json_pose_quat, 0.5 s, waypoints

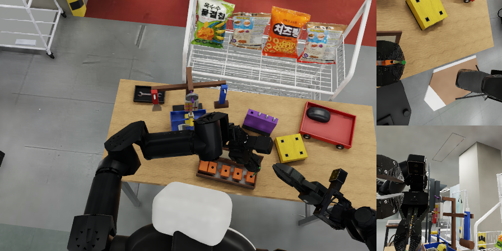R 319 -259 289, 49 85 20, 11 17 -98, 22. L 349 -223 154, -18 -55 -82, -95 32 0, 7. Camera -8 16 1328, 39 2 -92, 9 -100 2
{"right": {"position": [0.319, -0.259, 0.289], "rotation": [0.748, -0.611, 0.159, -0.205], "gripper": 0.022}, "left": {"position": [0.349, -0.223, 0.154], "rotation": [0.244, 0.557, -0.774, 0.177], "gripper": 0.007}}

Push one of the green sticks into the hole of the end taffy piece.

{"right": {"position": [0.320, -0.259, 0.289], "rotation": [0.748, -0.611, 0.160, -0.205]}, "left": {"position": [0.353, -0.218, 0.144], "rotation": [0.252, 0.556, -0.771, 0.179], "gripper": 0.000}}
